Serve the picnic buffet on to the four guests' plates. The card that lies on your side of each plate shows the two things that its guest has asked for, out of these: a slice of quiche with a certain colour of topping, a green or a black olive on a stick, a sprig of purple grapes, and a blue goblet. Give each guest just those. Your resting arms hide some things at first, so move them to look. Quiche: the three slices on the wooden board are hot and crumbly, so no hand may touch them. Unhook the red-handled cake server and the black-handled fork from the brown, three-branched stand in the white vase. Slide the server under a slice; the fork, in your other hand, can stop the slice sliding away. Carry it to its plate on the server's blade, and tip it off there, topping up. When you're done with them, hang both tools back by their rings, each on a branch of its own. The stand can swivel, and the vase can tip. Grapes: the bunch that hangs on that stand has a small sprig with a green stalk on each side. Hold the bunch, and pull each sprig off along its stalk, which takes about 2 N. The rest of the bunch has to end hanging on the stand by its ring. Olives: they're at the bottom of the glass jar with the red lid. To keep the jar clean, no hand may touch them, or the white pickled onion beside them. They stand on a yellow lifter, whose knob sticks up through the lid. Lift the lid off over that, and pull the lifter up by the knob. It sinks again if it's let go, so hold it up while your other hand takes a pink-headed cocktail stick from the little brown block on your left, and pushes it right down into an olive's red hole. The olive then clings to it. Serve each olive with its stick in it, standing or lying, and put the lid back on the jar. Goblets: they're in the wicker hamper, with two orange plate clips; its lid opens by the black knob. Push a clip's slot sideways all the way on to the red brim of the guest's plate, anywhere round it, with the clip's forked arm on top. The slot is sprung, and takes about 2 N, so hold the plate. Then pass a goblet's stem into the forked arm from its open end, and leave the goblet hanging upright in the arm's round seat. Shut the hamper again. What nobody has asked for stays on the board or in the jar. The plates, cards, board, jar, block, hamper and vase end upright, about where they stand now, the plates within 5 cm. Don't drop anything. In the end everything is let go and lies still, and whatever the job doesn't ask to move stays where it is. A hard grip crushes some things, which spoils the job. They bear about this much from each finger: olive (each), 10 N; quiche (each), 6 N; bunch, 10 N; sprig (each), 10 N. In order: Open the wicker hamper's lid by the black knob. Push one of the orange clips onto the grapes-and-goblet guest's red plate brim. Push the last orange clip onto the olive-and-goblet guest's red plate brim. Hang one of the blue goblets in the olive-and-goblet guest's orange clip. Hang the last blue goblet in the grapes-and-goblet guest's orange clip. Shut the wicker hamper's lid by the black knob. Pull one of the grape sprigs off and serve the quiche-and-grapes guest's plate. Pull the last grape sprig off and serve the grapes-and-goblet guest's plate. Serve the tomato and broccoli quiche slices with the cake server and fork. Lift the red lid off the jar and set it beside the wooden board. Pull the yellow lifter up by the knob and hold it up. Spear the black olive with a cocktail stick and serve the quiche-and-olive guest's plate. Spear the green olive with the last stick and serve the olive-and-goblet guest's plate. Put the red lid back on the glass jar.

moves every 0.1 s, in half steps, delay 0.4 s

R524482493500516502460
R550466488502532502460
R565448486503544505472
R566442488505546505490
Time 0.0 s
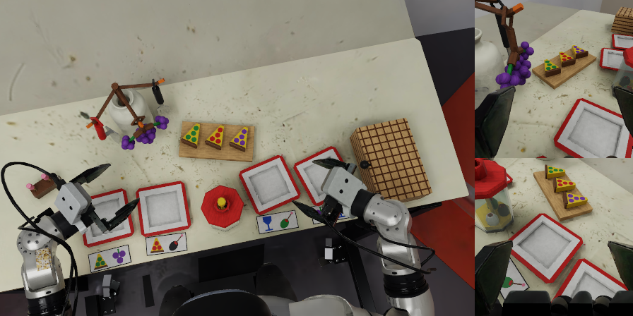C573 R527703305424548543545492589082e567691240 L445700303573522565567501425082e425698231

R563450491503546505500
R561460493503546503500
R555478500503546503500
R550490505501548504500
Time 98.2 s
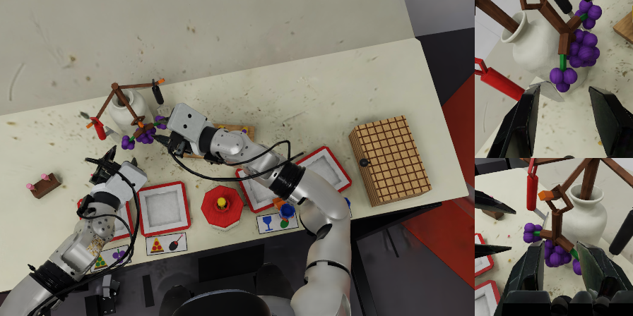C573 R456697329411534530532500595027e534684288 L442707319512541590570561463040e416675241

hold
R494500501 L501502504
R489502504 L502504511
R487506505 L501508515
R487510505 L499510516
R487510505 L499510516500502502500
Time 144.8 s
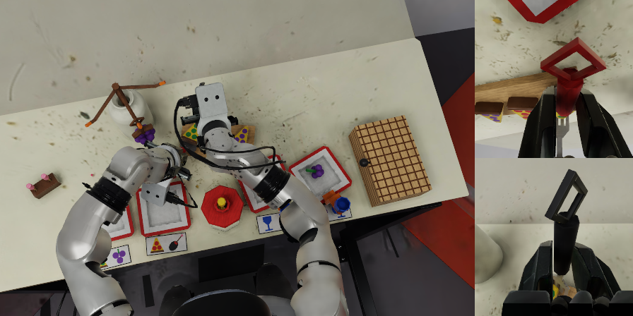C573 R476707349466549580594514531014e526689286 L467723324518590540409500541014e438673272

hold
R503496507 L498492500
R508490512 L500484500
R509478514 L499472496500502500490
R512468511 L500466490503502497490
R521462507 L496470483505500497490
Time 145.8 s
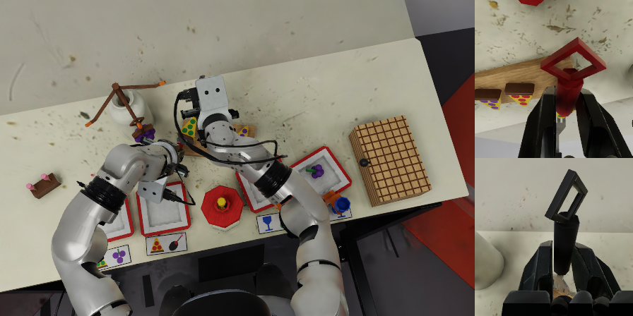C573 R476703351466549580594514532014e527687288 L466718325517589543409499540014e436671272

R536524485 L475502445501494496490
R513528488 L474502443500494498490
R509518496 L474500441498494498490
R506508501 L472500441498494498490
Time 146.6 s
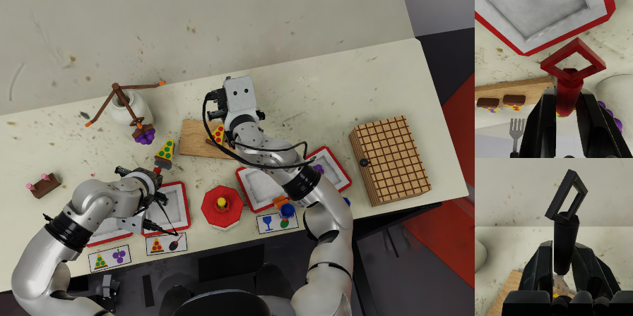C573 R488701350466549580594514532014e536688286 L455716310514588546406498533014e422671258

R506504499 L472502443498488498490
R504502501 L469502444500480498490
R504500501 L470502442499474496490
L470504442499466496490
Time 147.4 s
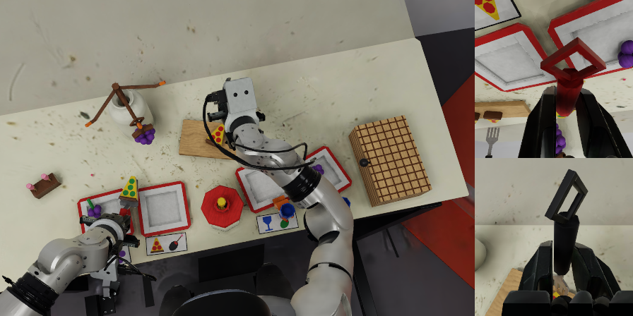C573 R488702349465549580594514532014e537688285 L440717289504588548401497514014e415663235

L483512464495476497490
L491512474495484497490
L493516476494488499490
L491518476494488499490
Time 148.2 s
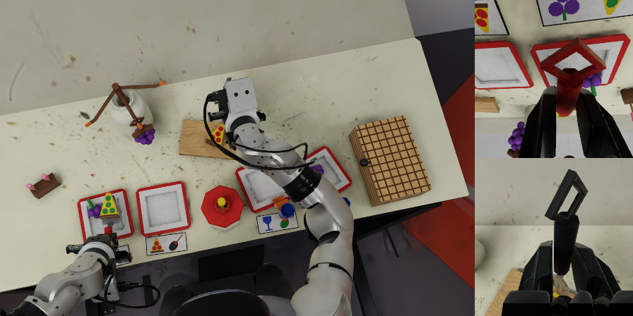C573 R489702349466549580594514531014e537688285 L435717281494586550401499489014e418653226

L497522487
L499516487
L497512487494498499490
L497512487494498499490
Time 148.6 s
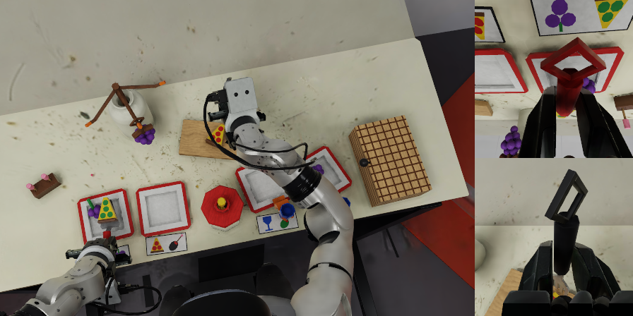C573 R489702349466549580594514531014e537688285 L434719280492587549401500485014e418653226

L497512487494498499490
L497512487494500501490
L498506491
L499504494
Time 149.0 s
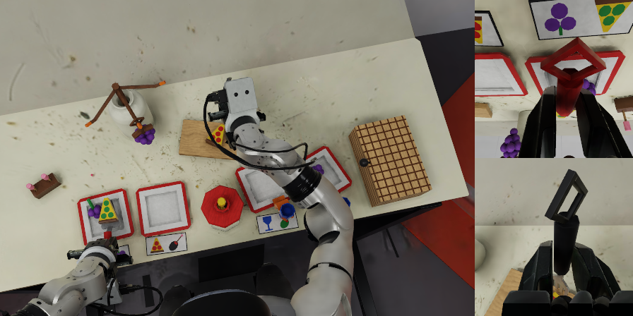C573 R489702349466549580594514531014e537688285 L434720280492586550401499485014e417654227

L499504496
hold
hold
hold
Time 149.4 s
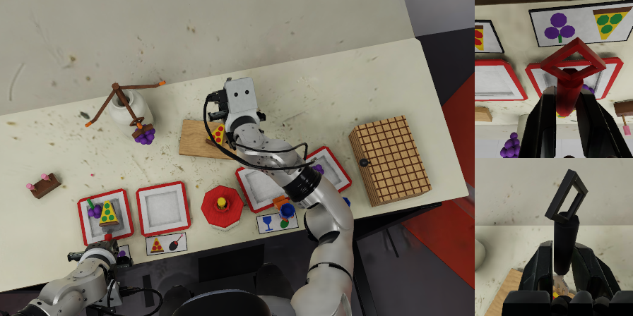C573 R489702349466549580594514531014e537688285 L434721279492587548401499485014e417654227

hold
L500506500490498498490
L500512502482498496490
L502512502477498495490
L500510502474498496490
L500502500476498497490
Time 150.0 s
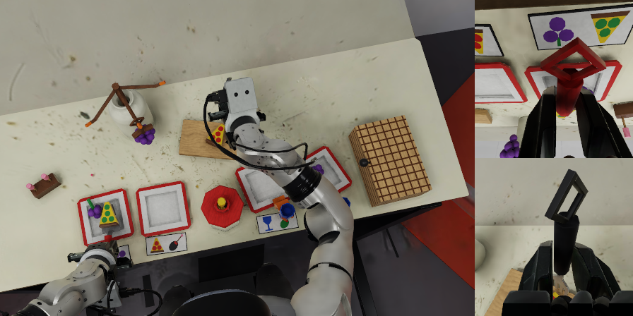C573 R489702349466549580594514531014e537688285 L434721278492588547401499486014e417655227

L500494500477498495490
L500488498477498495490
L504486499477500495490
L505486497477500495490
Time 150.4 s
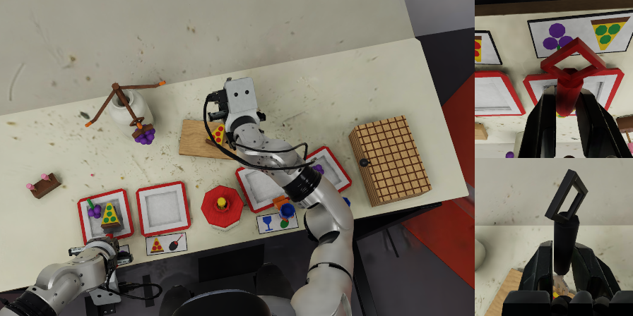C573 R489702349466549580594514531014e537688285 L434724279494593535401499485014e416659230

L503486495477500493490
L505488487477500493490
L507488479479500493490
L510492472485500495490
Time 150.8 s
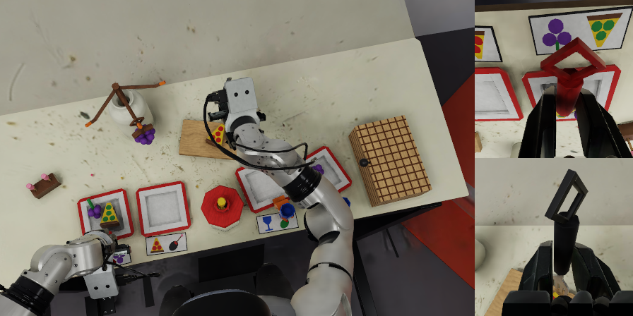C573 R489702349466549580594514531014e537688285 L433722279495597523401498485014e415662234

L514494466489500495490
L512492464491502496490
L514490466493502496490
L514484466
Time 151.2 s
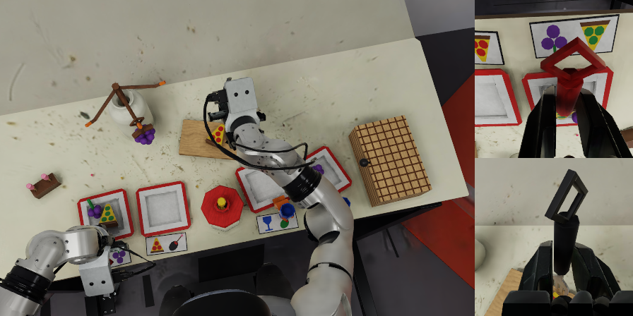C573 R489702349466549580594514531014e537688285 L433720278496599512401498484014e415663237

L513480468
L514466472507500497490
L515454479513500497490
L513466487511502496490
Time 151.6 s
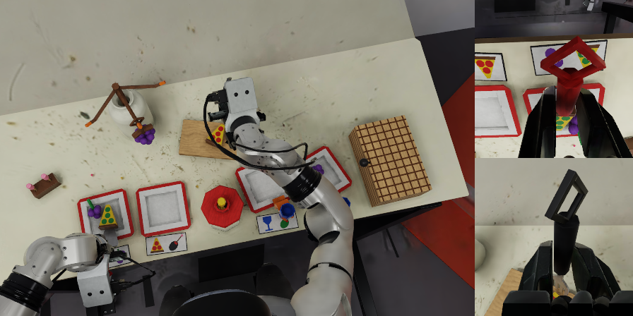C573 R489702349466549580594514531014e537688285 L433719272496600506401497484014e415660234

L515484497505504495490
L512496503
L505496503
L505496503
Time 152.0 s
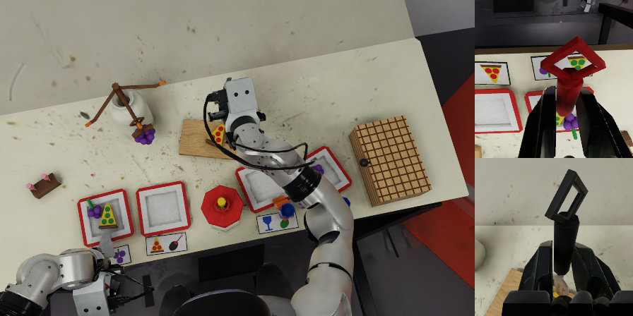C573 R489702349466549580594514531014e537688285 L434714266495599509402497483014e417654228

L508496502
L506498501
hold
hold
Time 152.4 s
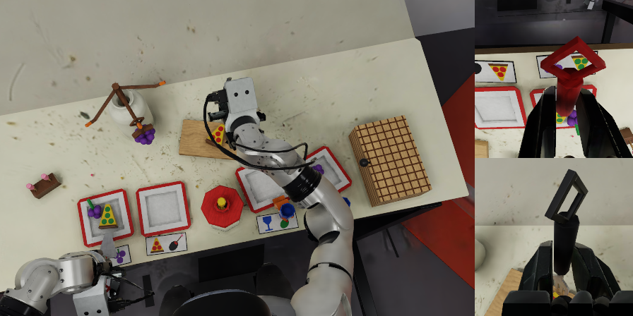C573 R489702349466549580594514531014e537688285 L435713266497599511401498484014e418652226

hold
hold
L511500515506514499490
L523500527511530498490
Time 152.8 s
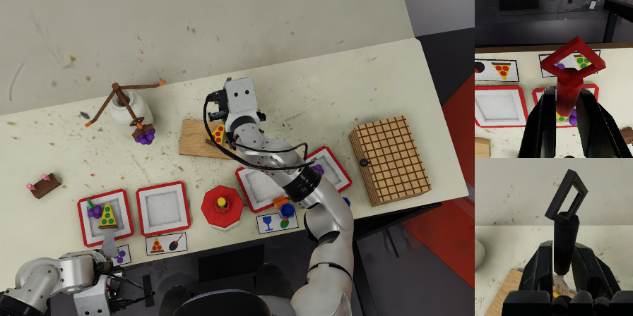C573 R489702349466549580594514531014e537688285 L435712266498599511401499484014e418653227

L526500539515540499490
L524500540515542499490
L524500542516542501490
L525500546516542501490
L533500554516540501490
L537498563516538500490
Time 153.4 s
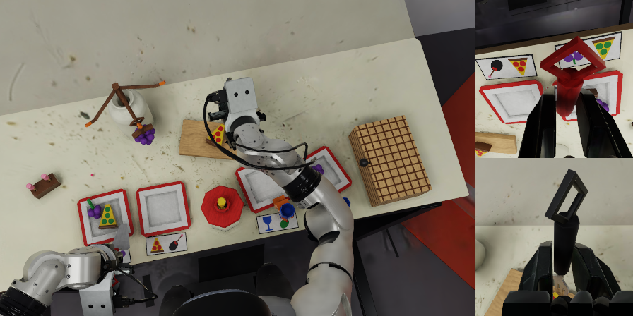C573 R489702349466549580594514531014e537688285 L441712271503599517400503502014e416656231

L525500546512524503490
L522500548507516504490
L529500554505512503490
L543500565506514501490
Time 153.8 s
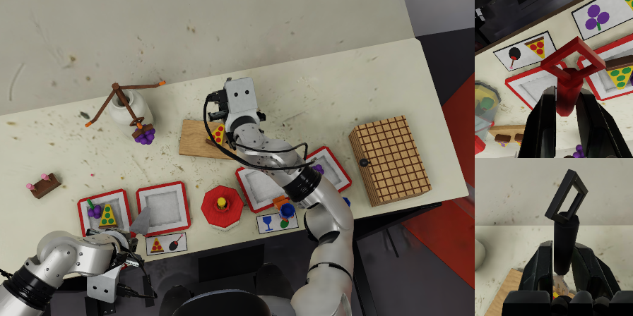C573 R489702349466549580594514531014e537688285 L448712279511596524404503529014e416663239

L539504564503510503490
L541504566505510503490
L538502568505510503490
L538502570508510502490
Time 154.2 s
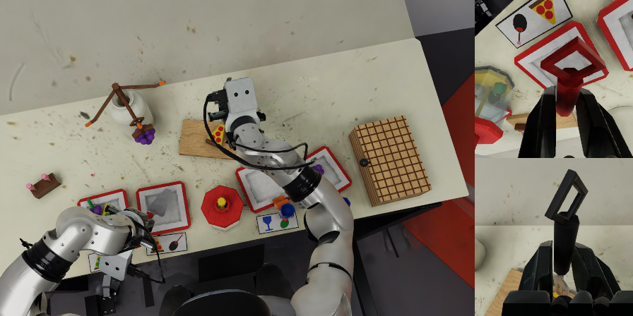C573 R489702349466549580594514531014e537688285 L455712289515595527409502542014e418667250

L534500567508508502490
L528500559508506502490
L521496552507506504490
L509494533505502503490
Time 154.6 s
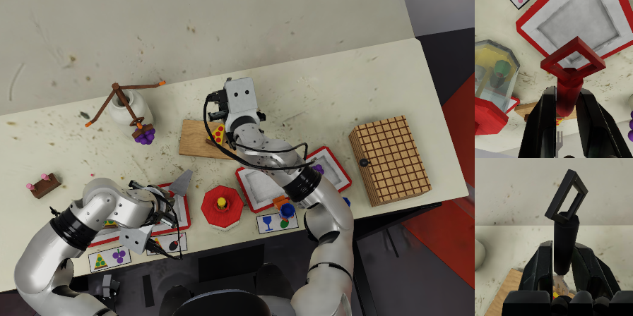C573 R489702349466549580594514531014e537688285 L465713299518594528413502550014e426671262

L503502523
L502510517e503490505
L504514519506502501490e505490505
L502514517
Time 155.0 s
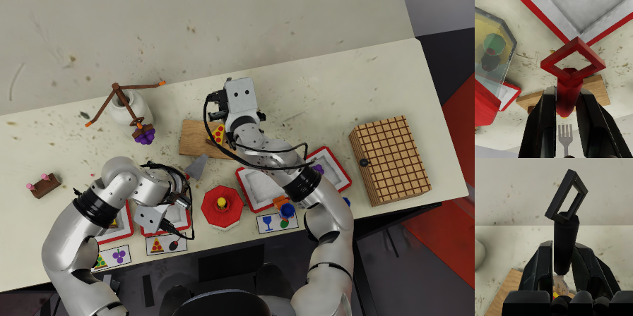C573 R489702349466549580594514531014e537688285 L470714308519594529416501554013e433672269

L503512515
L505510513
L503510513
L503510513
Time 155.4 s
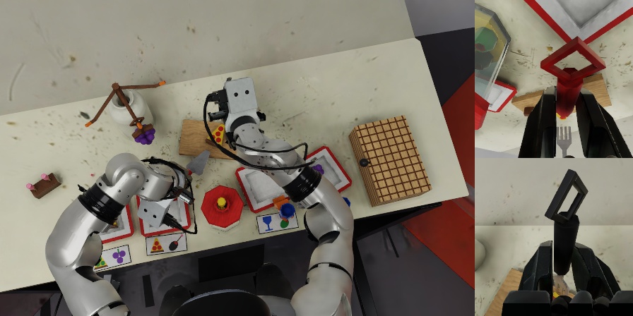C573 R489702349466549580594514531014e537688285 L471716310519594529415501553013e434672270

L502506511
L500500510e502490502
L500496508e500488502
L498494508
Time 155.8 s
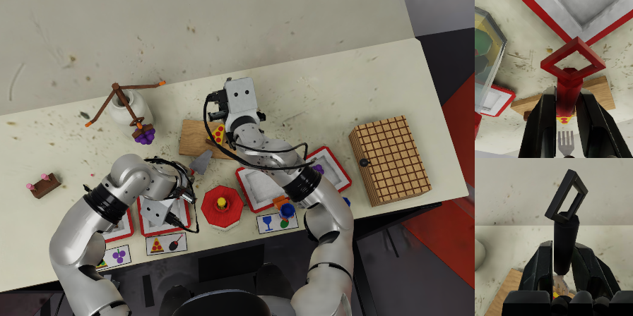C573 R489702349466549580594514531014e537688285 L472719311519594529416500554013e435673271

L499494506
L499492506
L501492506
L501494504
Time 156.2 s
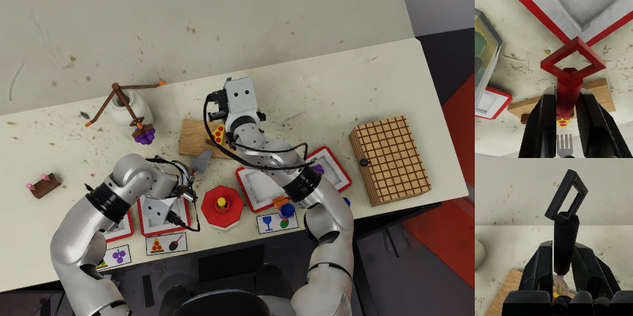C573 R489702349466549580594514531014e537688285 L472720312518594529416500554013e436673271

hold
hold
hold
hold
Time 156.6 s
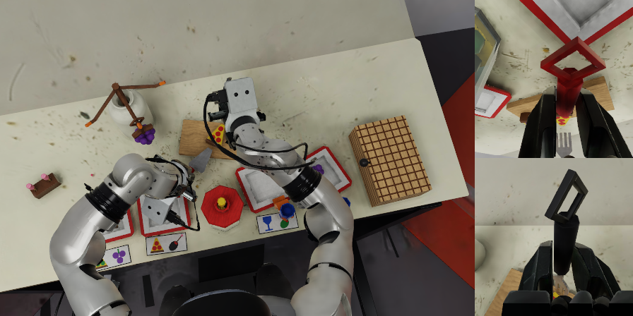C573 R489702349466549580594514531014e537688285 L472720312518593530416499554013e436672271

R500508500500502500490 L498506502500502500490
R500516500 L497512503498504502490
R500518500 L497514505
R500520500500502498490 L495518503
R498518498 L495516503498502502490
R498520498500502500490 L498516502498504502490
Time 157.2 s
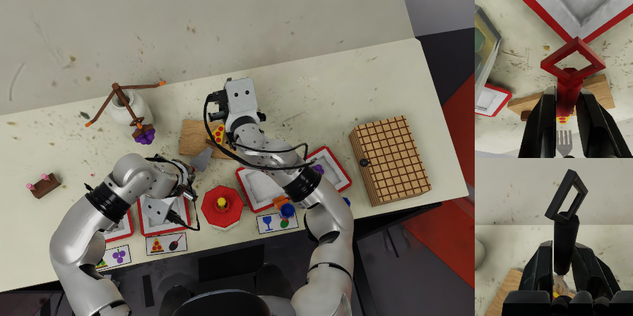C573 R489702349466549580594515531014e537688285 L472719313519593531416499555014e436672271

R498516500 L498514502
R496508499 L500510500
R496504499 L500508498
R496504499 L500508498
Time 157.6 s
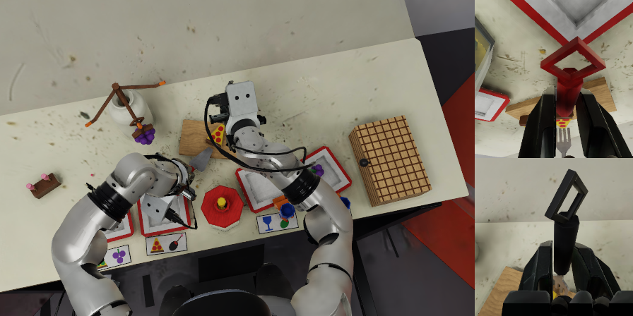C573 R490705349468549581595514529014e537690284 L472721313519594530418499557014e436672272

R496504499 L500508498
R496502499 L501508496
L499506496
L499506496
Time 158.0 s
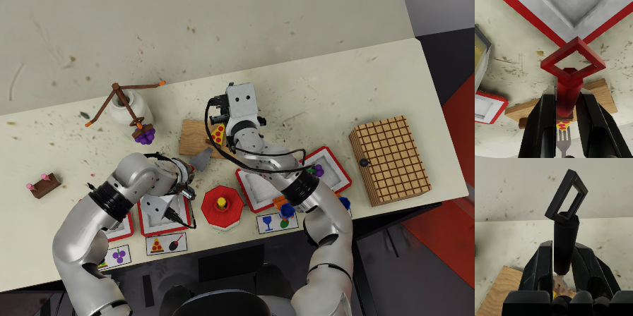C573 R490707349468549581595514529014e537691284 L472722314519594530418498557014e436673272

L499506496
L499504496
L498504498
L500502498
hold
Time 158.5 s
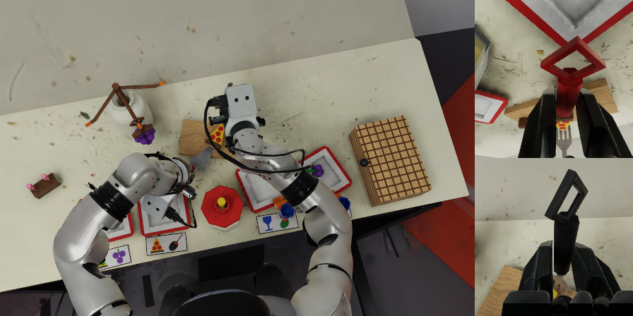C573 R489707349468549581595514529014e536691284 L472722314519593530418499557014e437673272

hold
hold
hold
hold
L500498500
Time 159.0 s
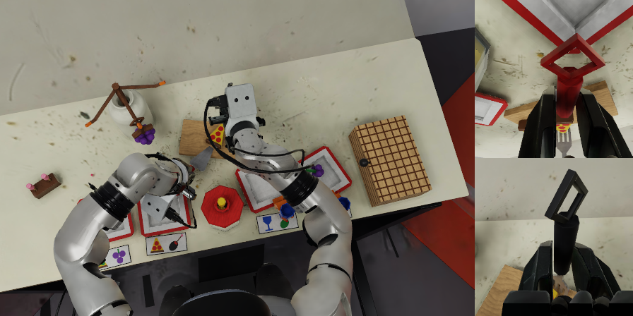C573 R489707349468549581595514529014e536691284 L472723314519594529418499557014e437673272

L498496500
L505494507
L511494517
L518496531
L520496537
L512496531
L508494530
L510494531
L512494531
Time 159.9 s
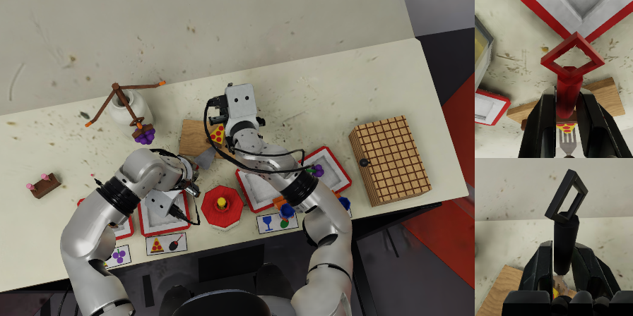C573 R489707349468549581595514529014e536691284 L474723316519594527419500558014e440672274

L507494524
L503492523
L505492524
L507492524
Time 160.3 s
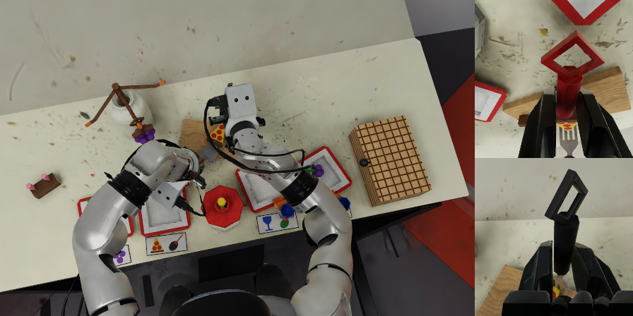C573 R489707349468549581595514529014e536691284 L477723319519595526419500558014e445671276

L507494524
L507494524
L504492521e515482505
L499492514e507484504
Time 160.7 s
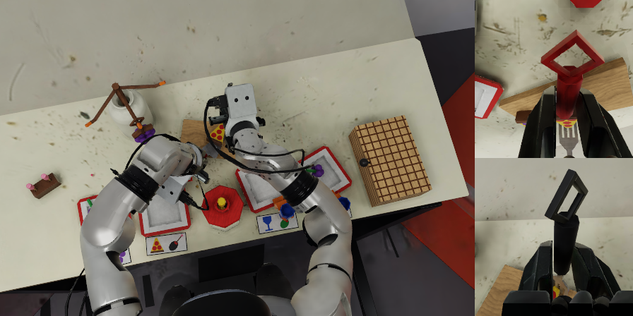C573 R489707349468549581595514529014e536691284 L478723322519595526418500558014e448670277

L500494510
L500494510
L498492510
L498492508
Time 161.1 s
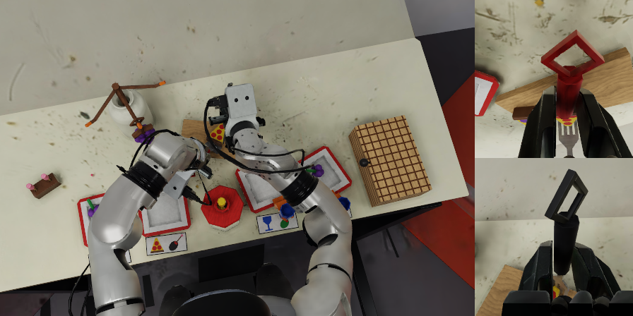C573 R489707349468549581595514529014e536691284 L479723324518595527418499558014e451669278

L501492506
L501494506
L501494506
L501496504
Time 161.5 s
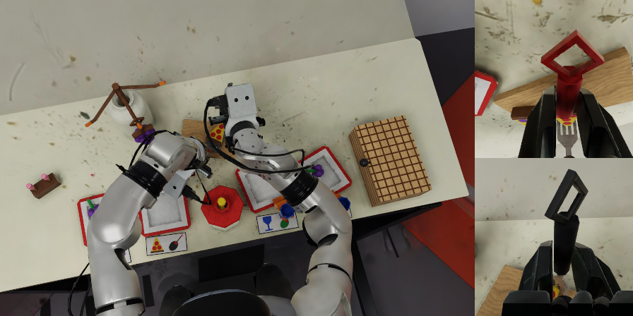C573 R489707349468549581595514529014e536691284 L479723324518594527418499557014e451668278

hold
hold
hold
R503496505 L500494498
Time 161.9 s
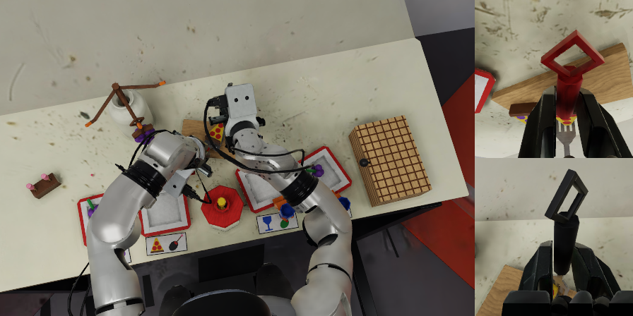C573 R489707349468549581595514529014e536691284 L479723325519594529418499557014e451668278

R508492510 L498486498
R510480512 L499474496
R512470511 L499468494503500497490
R500462508502496500490 L497468487505500495490
R492464507504488499490 L496472483506502493490
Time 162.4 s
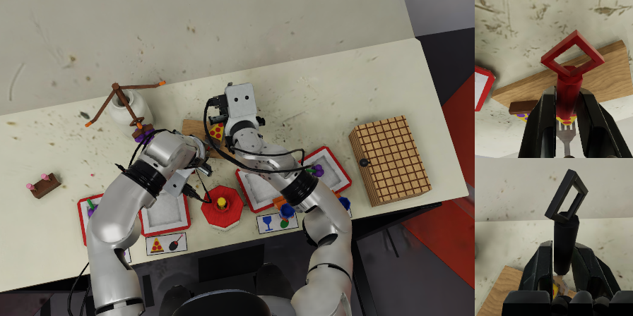C573 R489706349468549581595514529014e536690284 L479722325518594529418499557013e451667278

R484474507506482499490 L494486470
R476486505506478499490 L492494463
R472498504507476497490 L484500451498500498490
R472498504509474496490 L479502444
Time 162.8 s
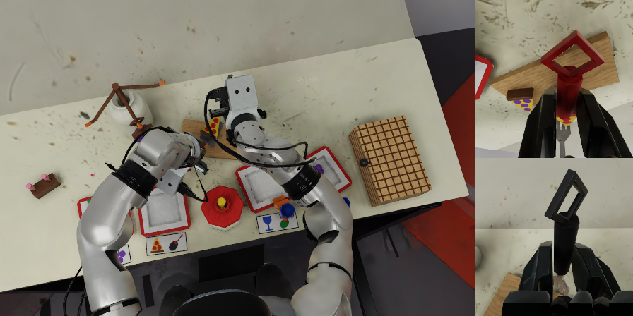C573 R489701351466548581594514532014e536687286 L477717325518593532417497556013e447665277

R472498506511474496490 L477502438
R472498506511476498490 L479500438499502496490
R472498506511476498490 L478500440
R470496506511476498490 L478502440499500496490
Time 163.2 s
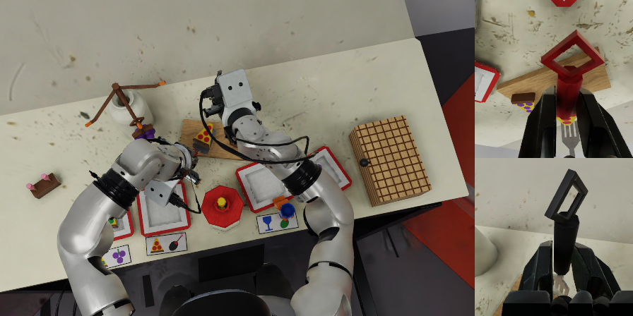C573 R484698351454545576588513545014e536685287 L473716319519592533416497555013e439667274

R469496503511474498490 L476502440
R469498503511474498490 L476502440
R471498504511474498490 L476502440499500496490
R469498503511474498490 L476502440
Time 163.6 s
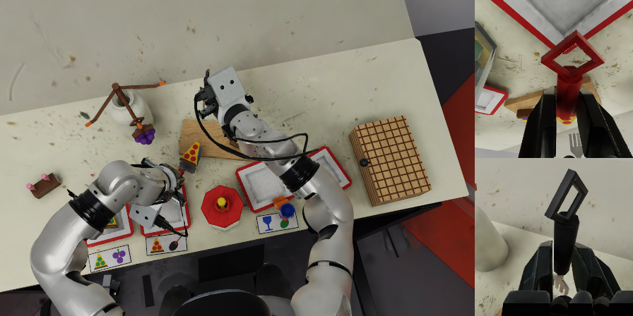C573 R478698352443542571580509559014e535683288 L466717309518593533416497554013e430668267

R467498503511476498490 L476504440500500498490
R467500503509478498490 L477502446
R477500503506484499490 L488502461
R479504502504492499490 L488502469500500498490
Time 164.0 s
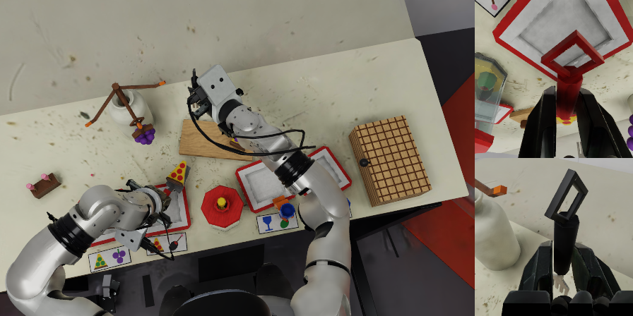C573 R472698352432538563569504572014e533682289 L460717299518593533415498553013e422668258

R480506500 L490504473
R476504497 L486504472
R487502501 L494502482
R495500503 L495506487
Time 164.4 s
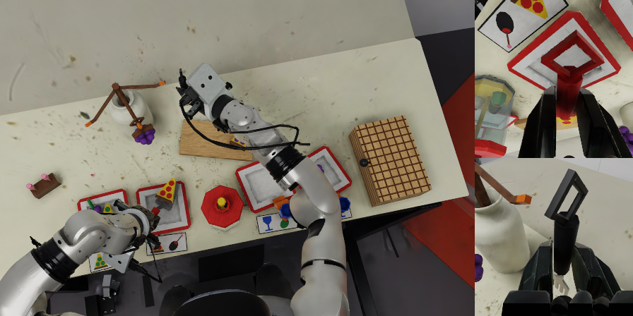C573 R467698351425536556560501580014e529680290 L456718291518593533415498552013e418666249

L495510487
R500496502 L493514486
R500496502 L496514491
L499516494
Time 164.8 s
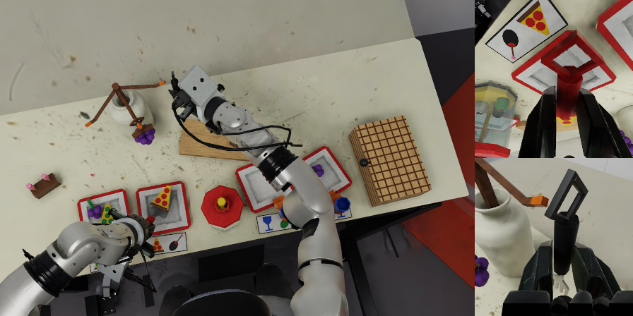C573 R463699351424536555559501581014e526680290 L454718287518592533414498552014e416665245

L497520495
L499516494
L501512494
L501508494
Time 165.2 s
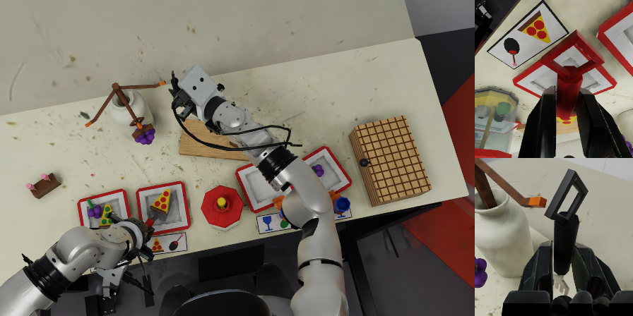C573 R463699351425536555559500581014e526680290 L453719286519592534414498552014e416665243

L501506494
L499506494
L500506492
L501506494
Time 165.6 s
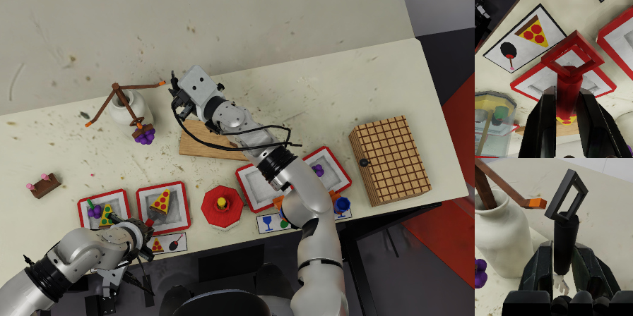C573 R463698351425536555559500581014e526680290 L453721286518592534414498552013e416666243

hold
hold
hold
hold
